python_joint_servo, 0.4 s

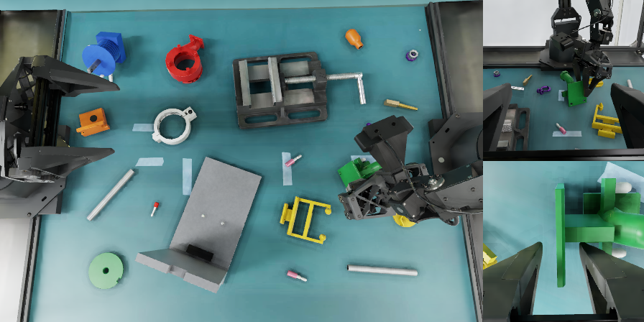R joints 23 -7 52 -22 43 107, -51 -211 42, 20 20 -96, 39 -91 -11, 28. L joints 1 -55 69 0 -14 0, 3 175 298, 0 -100 -1, -100 0 -1, 78. Camera -142 2 673, 23 2 -97, -1 -100 -2
right.servo_j([0.406, -0.124, 0.908, -0.389, 0.744, 1.873])
right.gripper.move(0.028)
left.servo_j([0.014, -0.957, 1.204, 0.005, -0.253, -0.007])
left.gripper.move(0.078)

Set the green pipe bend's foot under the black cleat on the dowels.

right.servo_j([0.406, -0.120, 0.909, -0.389, 0.741, 1.874])
right.gripper.move(0.000)
